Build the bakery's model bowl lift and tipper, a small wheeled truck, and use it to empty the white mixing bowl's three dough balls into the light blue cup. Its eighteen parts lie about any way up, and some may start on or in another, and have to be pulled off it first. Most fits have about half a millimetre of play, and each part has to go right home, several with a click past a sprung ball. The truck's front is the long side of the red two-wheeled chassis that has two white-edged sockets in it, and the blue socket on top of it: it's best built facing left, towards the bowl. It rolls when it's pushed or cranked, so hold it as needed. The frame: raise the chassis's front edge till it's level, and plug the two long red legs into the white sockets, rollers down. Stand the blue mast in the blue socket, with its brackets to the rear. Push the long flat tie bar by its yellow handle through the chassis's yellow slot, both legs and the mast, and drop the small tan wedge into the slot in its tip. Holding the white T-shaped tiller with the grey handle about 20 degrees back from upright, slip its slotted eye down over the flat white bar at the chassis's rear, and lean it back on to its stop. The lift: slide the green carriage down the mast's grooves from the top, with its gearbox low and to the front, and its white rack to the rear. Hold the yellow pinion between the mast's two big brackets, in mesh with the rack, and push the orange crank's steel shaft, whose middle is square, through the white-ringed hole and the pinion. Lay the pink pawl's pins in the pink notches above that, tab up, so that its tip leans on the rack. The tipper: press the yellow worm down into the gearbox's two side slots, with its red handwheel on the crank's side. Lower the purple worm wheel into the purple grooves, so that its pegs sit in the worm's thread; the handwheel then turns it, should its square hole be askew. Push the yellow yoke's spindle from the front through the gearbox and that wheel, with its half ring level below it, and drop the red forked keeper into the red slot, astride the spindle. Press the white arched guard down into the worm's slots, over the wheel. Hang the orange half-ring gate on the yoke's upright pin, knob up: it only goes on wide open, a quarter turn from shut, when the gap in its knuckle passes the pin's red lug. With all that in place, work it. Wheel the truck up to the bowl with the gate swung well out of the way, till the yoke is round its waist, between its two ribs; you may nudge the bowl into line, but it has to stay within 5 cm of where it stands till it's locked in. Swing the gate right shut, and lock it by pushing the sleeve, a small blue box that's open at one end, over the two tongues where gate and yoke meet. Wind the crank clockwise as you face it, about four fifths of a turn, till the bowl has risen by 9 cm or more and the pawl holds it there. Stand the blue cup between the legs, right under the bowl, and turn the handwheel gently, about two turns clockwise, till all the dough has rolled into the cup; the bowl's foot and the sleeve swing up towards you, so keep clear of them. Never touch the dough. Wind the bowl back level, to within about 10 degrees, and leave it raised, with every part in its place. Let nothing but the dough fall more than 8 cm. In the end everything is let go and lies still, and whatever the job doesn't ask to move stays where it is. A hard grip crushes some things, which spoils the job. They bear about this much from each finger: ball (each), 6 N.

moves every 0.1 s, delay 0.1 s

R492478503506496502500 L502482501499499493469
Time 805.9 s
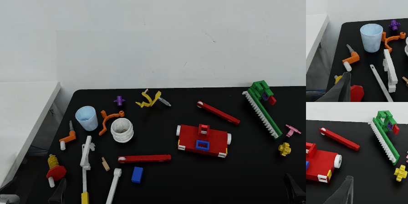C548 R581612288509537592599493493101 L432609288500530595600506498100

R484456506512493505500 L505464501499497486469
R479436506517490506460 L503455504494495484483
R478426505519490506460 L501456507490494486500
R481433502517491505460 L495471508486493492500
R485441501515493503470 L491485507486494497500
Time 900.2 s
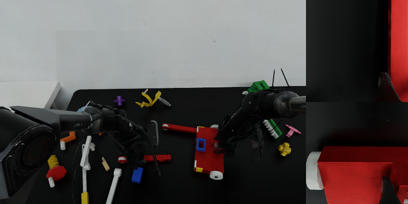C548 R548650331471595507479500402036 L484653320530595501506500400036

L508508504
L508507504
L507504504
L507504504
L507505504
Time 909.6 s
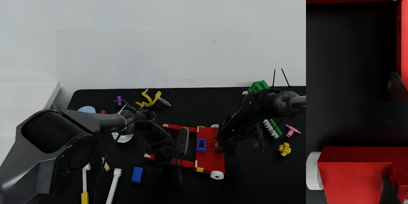C548 R548650331471596507480501402036 L509656318539592492479500402018

R497499501 L509497497
R497499501 L509497497500500499490
R497499501 L510497497
R497499501 L510497497
R497499501 L512497497
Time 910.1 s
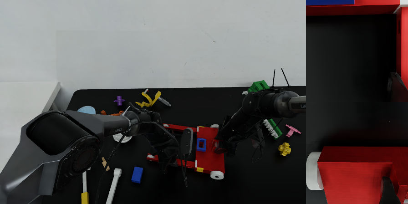C548 R548650331471596507479501402036 L511656317539592492479501402018

R497499501 L514496496
R496499501 L515496496
R495499501500503501490 L515495495
R494498502500503501490 L514494495
R494498502500503502490 L515493495500501498490
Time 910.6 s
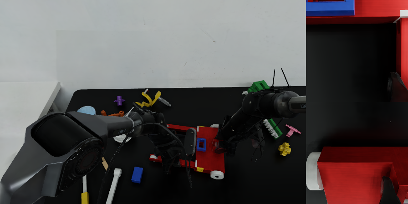C548 R548650332472596507479501402036 L513656317539592492480500402018

R493497502500504502490 L517493494
R492497503500505502490 L518492494500502497490
R491496503500505502490 L520491493500502497490
R490496503500506503490 L521491493501502497490
R490495504501506503490 L522490492501502497490
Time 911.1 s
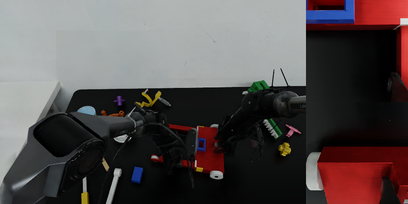C548 R548650332472596507479501402036 L515656316539592492480500402018

R490495505501507503490 L523490492501502497490
R489495505501507503490 L525489491501502496490
R488494505501508504490 L526488491501502496490
R487494506501509504490 L528487490501502496490
R486493506501509504490 L531487489501502495490
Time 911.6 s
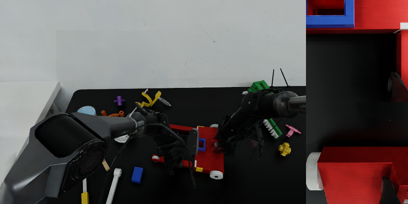C548 R548650332472596507479501402036 L515656316539592492480500402018

R484493506501510505490 L533486489501502495490
R483492506500510505490 L534485488502503495490
R483492506500510505490 L534485488502502494490
R482492506500510505490 L533485488502502494490
R482492507501510505490 L533485488502503494490
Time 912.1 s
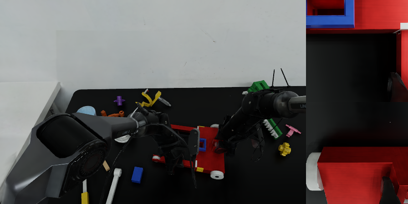C548 R548650332472596507479501402036 L516656316538592492480500402018

R482492507501510505490 L532485488502503494490
R484493506501509505490 L529487490502502495490
R486494505501508504490 L527488491501502496490
R488495504500506503490 L524490492501502496490
R490496503500505503490 L521491493501502496490
R492497502500504503490 L519492494501502497490
R493497502501503502490 L516493495501502497490
R494498502501503502490 L516493495501501497490
R496499500500501501490 L514494495
R499500499500500500490 L512495496501501498490
R500500499500499500490 L510496497
L511496497
L511495496
L511495496
L511495497
L511495497
L511495497
L511496496
L511495497
L510496497
L510496497
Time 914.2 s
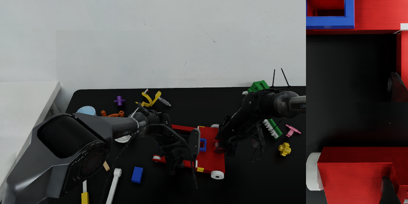C548 R549650332472596507479501402036 L516656316538592492480500402018

L510496497
R499500499 L508496497
R498500499 L507496498500500499490
R497499500500501501490 L505496499500499499490
R497499500 L504496499
R496499501500502501490 L507495499
R494498501 L509494498
R493498501500503502490 L511494497501499498490
R492497502501504502490 L514493497
R491497503501504502490 L516492496
R490496503500505503490 L518491495501499497490
R489496503501506503490 L520491495501499497490
R488495504501506503490 L522490494501499496490
R486495504501507504490 L524489493501499496490
R485494505501508504490 L526488493501500495490
R484494505501508504490 L529487492501500495490
R483493505500509505490 L531487491501500495490
R482493505500510505490 L533486491501500494490
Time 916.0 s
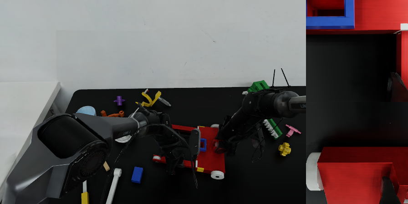C548 R549650332472596507479501402036 L516656316538592492480500402018

R481492506501510505490 L535485490502500494490
R480492506501511505490 L533485490502500494490
R480492506501511505490 L533485490502500494490
R480492505500510505490 L533485490502500494490
R480492505500510505490 L533485490502500494490
R482493504500509505490 L530487491501500495490
R484494504500508504490 L527488493501500495490
R486495504501507503490 L524490493501500496490
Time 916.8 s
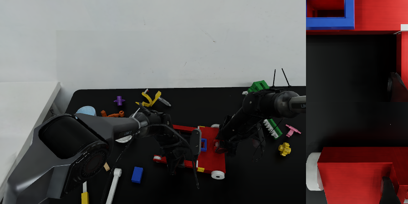C548 R549650332472596507479501402036 L517656316537592492481500402018

R488496503501506503490 L521491494501500496490
R490497502501505503490 L519492495501499497490
R491497501500503502490 L517493496501499497490
R492498501500503502490 L516493496501499497490
R494499500500502501490 L514494497
R497500499500500500490 L512495498500499498490
R498500499 L511496498
R498500499 L511495498
R498500499 L511495498
R498500499 L511495498
R498500499 L511495498
R498500499 L511496498
R498500499 L511495498
R498500499 L511495498
R498500499 L511495498
R494499500500502501490 L510494498
R491497502500504502490 L509494498
R491497502500504502490 L509494498
R490497502501504502490 L512493497
R488496503501505503490 L514492496501499497490
R487496503501506503490 L517491496501499497490
R486495504501507504490 L519490495501500496490
R484494504500508504490 L521489494501500496490
R483494504500508504490 L523488493501500496490
R482493505501509505490 L526487493501500495490
R481493506501510505490 L528486492501500495490
R479492506501511505490 L530486491501500494490
R478491506500511506490 L532485490501500494490
R476491506500512506490 L534484490501500494490
R475490507500513507490 L536483489502500493490
R474489508501514507490 L538482488502500493490
R473489508500515507490 L541481487502500492490
R471488508500515508490 L543480487502500492490
R470487509500516508490 L545479486502501491490
R468487509500517509490 L546478485502501491490
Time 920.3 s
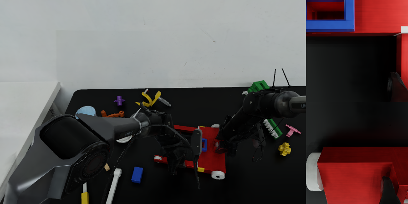C548 R549650331472596507479501402036 L517656316537592492481499402018

R467486510500518509490 L548477484502501490490
R467486510500517509490 L547477485502501491490
R470487510501515509490 L543478486502501491490
R470487510501515509490 L543478486502501491490
R470487509501515509490 L542477486502501491490
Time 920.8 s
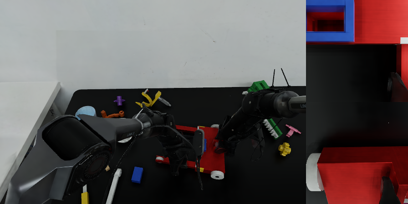C548 R548650332472596507477500403036 L519656315538592492481499402018

R472488509501514508490 L539479488502501492490
R475489508501512507490 L536481489502501493490
R475489508501512507490 L536481489502501493490
R477490507501511506490 L533483490502501493490
R480492506501510506490 L530484491502500494490
R479492506501510506490 L530484491502501494490
R482493505501508505490 L527486492501500494490
R484494504501507504490 L524487494501500495490
R484494504501507504490 L524487494501500495490
R486495503501505504490 L521489495501500496490
R489496503501504503490 L517490496501500497490
R489496502501504503490 L518490496501500496490
R490497502501503502490 L515491497501500497490
R492497501501502502490 L513493497
R493498501 L512493498501500498490
R496499500501500501490 L510494499
R498500500501498500490 L507495499500499499490
R501501499501497499490 L505496500
L506496500
L506496500
L506496500
L506496500
L506496500
L506496500
L506496500
L506496500
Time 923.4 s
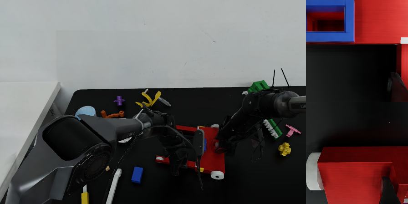C548 R548650332472596507478501402036 L519656315537592492481499402018

L506496500
L505496500
L505496500
R501502499499500500519 L502498500500500500519
R502503499499501499519 L498501501500500500519
R502502499499501499516 L498501500500500500515
R507509497497503499500 L493502501
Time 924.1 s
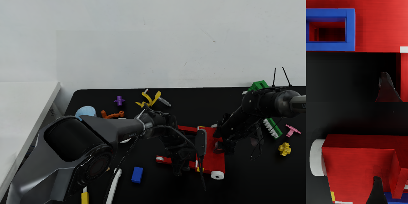C548 R546647333471595510481504402052 L521656315539592492482500402035

R512504495496503498500 L487494502
R515495494495503498500 L483485502
R518488492495504498500 L480477502
R520486491494504498500 L478471502
R534492496497502494500 L470469504500498503500
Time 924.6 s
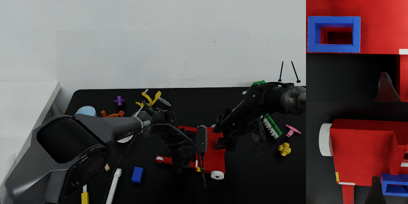C548 R546640333469594512482506402053 L521651316541591494482502402035

R546499501500501491500 L464467506500494504500
R554504505502499489500 L460466508500491503500
R543509502500500491500 L467477505500494503500
R544511501501499490522 L466478504500493503534
R547511501502498489522 L463477504500491503534
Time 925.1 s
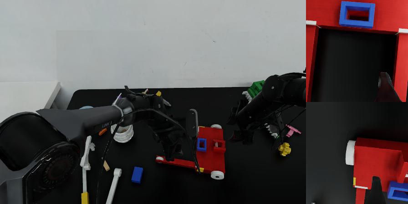C548 R557634335476595517485514402059 L514638320542591500492504400042

R554511503504497487512 L458472504500489503520
R543513501501499490500 L465480504500492503500
R543513500501499490500 L464480502500491503500
R546513500502498489500 L460479501500489503500
R552512502503497487500 L456475501500487503500
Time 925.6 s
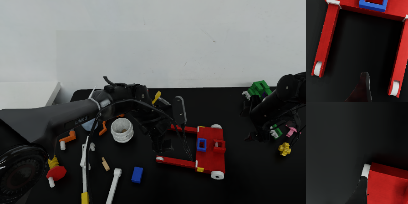C548 R570632338485596525493524403076 L505627323542590508505506400069

R555511502503495486500 L452473502501485502500
R556511501503495485500 L451474500502484502500
R552511499503495486500 L454478498501485502500
R552512498503495485500 L454479497502484502500
R554512497502494485500 L453478496502483501500
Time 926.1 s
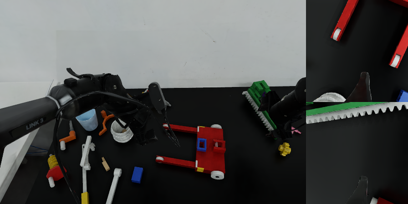C548 R587630341498594535508535407076 L492615324541589519526508404069

R548512496501494487500 L457482495502485501500
R549512495501493486500 L456482495502484501500
R550512494501493485500 L454483493502483501500
R544512493500494487500 L459487494502485501500
R545512492499493486500 L458486492503484501500
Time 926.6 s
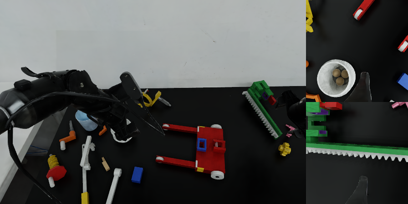C548 R602629342511590543525539411076 L480606323538587531547510413069

R547513491499492485500 L455486490503482500500
R540514491499493488500 L461489491503485501500
R541515489498492487500 L460489491503484500500
R543516488498490486500 L457488489504482500500
R535516488497493489500 L463492490503485500500
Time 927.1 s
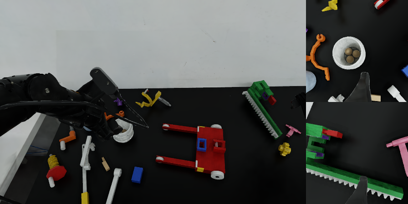C548 R616628342521585548543536417076 L468599320534584542565511425069

R535518486496491488500 L462492488504483500500
R537521485496490487500 L459491485505481499500
R541524482495487484500 L454490481506478498500
R540527480494485484500 L453490480506477498500
R536532478493484485500 L455492478506477498500
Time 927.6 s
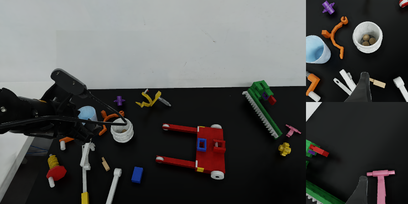C548 R629628339530579554562526426076 L456593316526579555583511445069

R532535476492483487500 L456494477506477497500
R526540474492482489500 L458496476507477497500
R522543472491481490500 L459497475507477497500
R514549470491480492500 L461499474507477497500
R509552469491481495500 L463500475507478497500
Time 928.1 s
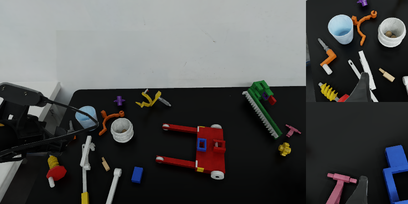C548 R640635332533575557583506444076 L442589308514572568596506474069

R503544474493486498500 L472502481505484499500
R500533480495493501500 L474504482505485499500
R498524486496497503500 L475504482505486500500
R498521488497500505500 L476505482505486500500
R498521488497501505500 L481505487503489501500
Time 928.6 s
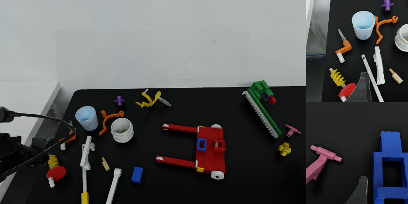C548 R642642328529575559591497459076 L434588301503565576600500495069

R499521488497502505500 L483505489502491501500
R499521488497502506500 L483504489502491501500
R498518490497502505500 L484505489502492502500
R498511494498501503500 L486506489502492501500
R499505497 L486507490502492501500
